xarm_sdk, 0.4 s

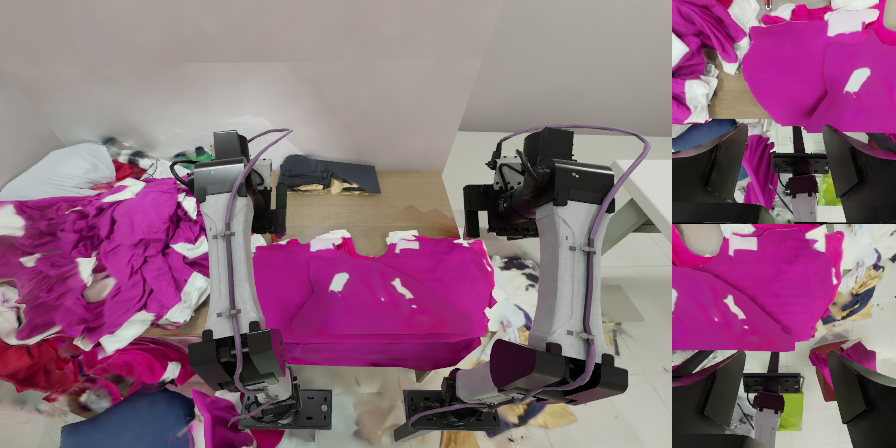R 276 -241 315, 50 -1 -87, 0 -100 0, 87. L 296 243 291, 47 1 -88, 0 -100 -2, 79. Camera -108 70 822, 63 1 -78, 1 -100 -1
right.set_servo_cartesian([275.6, -241.2, 314.7, 179.7, -30.0, -0.1])
right.set_gripper_position(850)
left.set_servo_cartesian([296.1, 243.3, 291.3, -179.0, -28.0, -0.5])
left.set_gripper_position(769)

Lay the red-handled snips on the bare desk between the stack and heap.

left.set_servo_cartesian([388.6, 269.8, 210.3, -179.4, -25.5, -4.5])
left.set_gripper_position(597)
